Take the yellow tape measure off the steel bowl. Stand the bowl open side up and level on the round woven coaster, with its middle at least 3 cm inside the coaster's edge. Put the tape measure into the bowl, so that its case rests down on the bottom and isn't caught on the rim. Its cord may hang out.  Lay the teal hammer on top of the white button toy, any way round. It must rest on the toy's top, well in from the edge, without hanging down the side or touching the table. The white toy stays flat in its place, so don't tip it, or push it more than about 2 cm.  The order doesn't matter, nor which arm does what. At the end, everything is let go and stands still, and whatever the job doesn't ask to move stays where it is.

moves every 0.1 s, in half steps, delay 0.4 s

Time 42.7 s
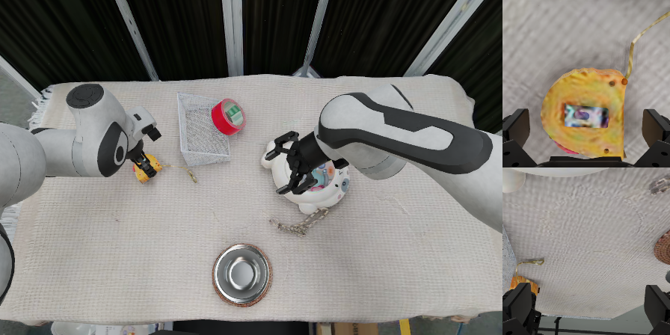C568 R512678318431570480528500404085e590568239 L422705337500600500567499425085e423563252

hold
hold
hold
hold
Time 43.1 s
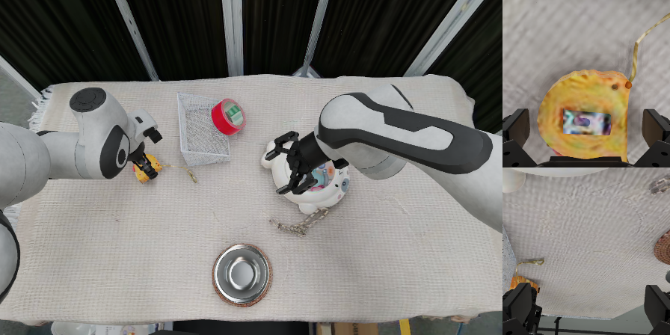C568 R512678318431570480528500404085e590568239 L422708337500600500567499425085e423564254

hold
hold
hold
L500500500500500500460
L500500500500500500460
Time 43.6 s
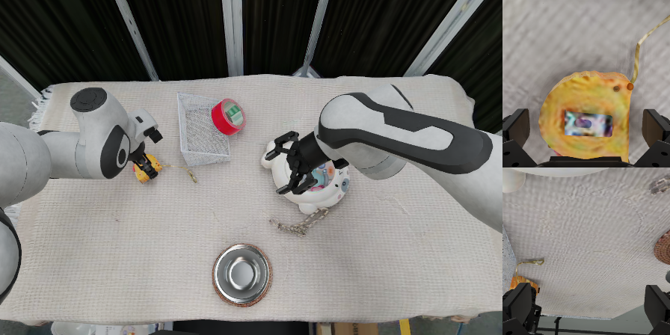C568 R512678318431570480528500404085e590568239 L422708338500600500567500425085e423565254

L500500500500500500460
L500500500500500500460
L500500500500500500460
L500500500500500500460
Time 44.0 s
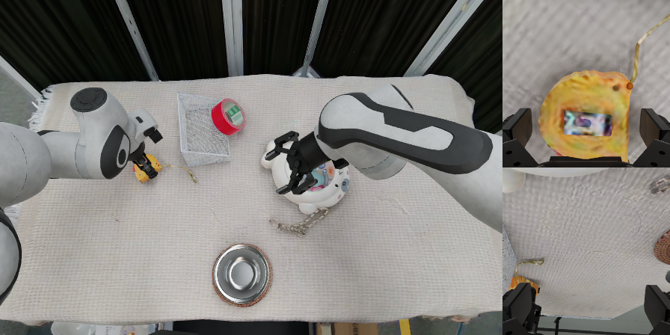C568 R512678318431570480528500404085e590568239 L422707337500600500567500425077e423564254

L500500500500500500460
hold
hold
hold
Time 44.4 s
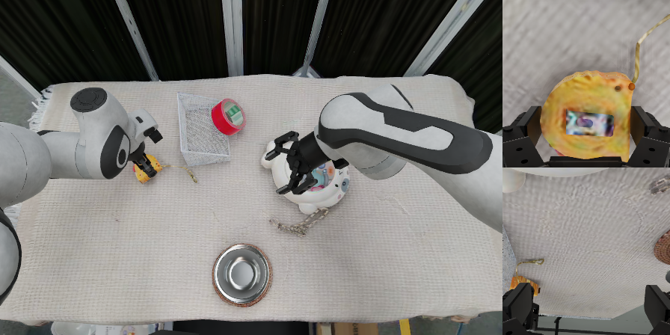C568 R512678318431570480528500404085e590568239 L422707337500600500567500425066e423564254

L513464487
L526428474
L545412455
L551428447
L552468445
L549486449
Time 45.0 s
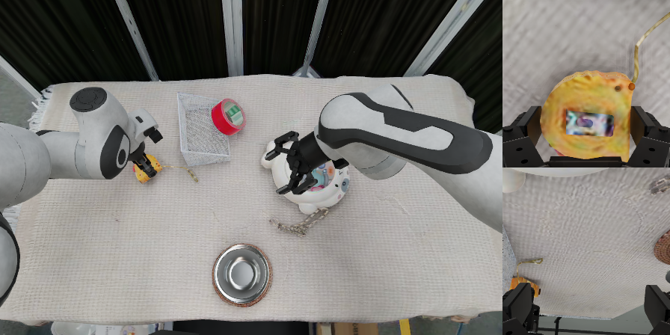C568 R512678318431570480528500404085e590568239 L423704336500600500567500425066e424562251

L548488455
L549492453
L550494451
L551496450
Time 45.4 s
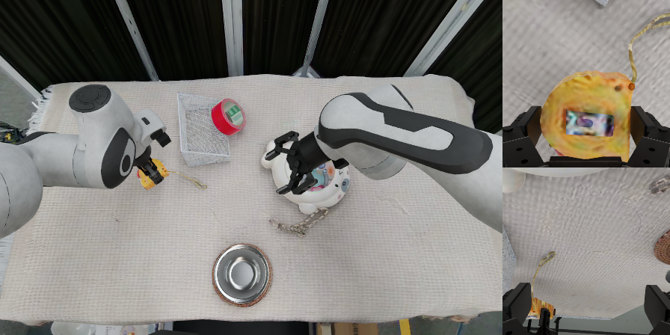C568 R512678318431570480528500404085e590568239 L433692326500600500566500425066e430553238

L532496468
L532496468
L536498462
L556498446
